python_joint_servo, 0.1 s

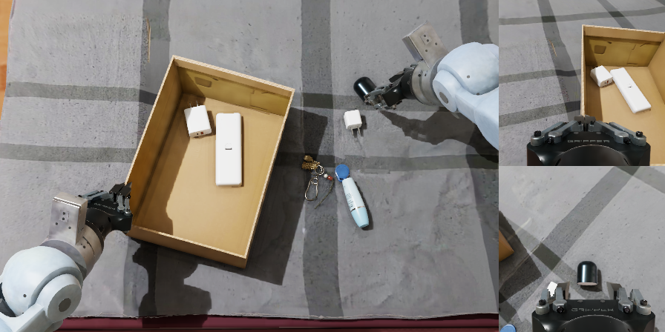R joints 31 55 -95 68 96 -31 -7, 657 -194 63, 36 26 -90, 59 -81 0, 55. L joints 55 -22 4 -120 -76 27 -27, 468 234 107, 67 -23 -71, -29 -96 3, 3. Camera 115 40 1234, 32 0 -95, -1 -100 0
right.servo_j([0.537, 0.954, -1.650, 1.183, 1.681, -0.534, -0.119])
right.gripper.move(0.055)
left.servo_j([0.957, -0.387, 0.069, -2.095, -1.330, 0.477, -0.470])
left.gripper.move(0.003)

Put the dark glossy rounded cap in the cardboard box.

right.servo_j([0.527, 0.966, -1.650, 1.168, 1.692, -0.530, -0.111])
right.gripper.move(0.056)
left.gripper.move(0.000)
